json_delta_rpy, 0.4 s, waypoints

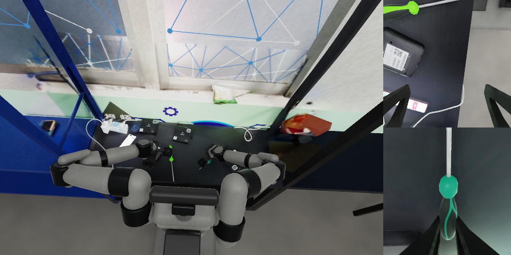R 395 -158 22, 15 -16 -98, 77 64 1, 17. L 297 192 178, -2 2 -100, -100 -3 2, 89. Camera -136 -12 1221, 52 0 -85, 5 -100 2

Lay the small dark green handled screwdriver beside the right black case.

{"right": {"position": {"x": 0.8, "y": 1.7, "z": -2.1}, "rotation": {"roll": 0.2, "pitch": 0.0, "yaw": 0.1}, "grip": 0.06}, "left": {"position": {"x": 2.3, "y": -0.1, "z": -0.7}, "rotation": {"roll": -0.1, "pitch": -0.2, "yaw": -0.1}, "grip": 0.96}}
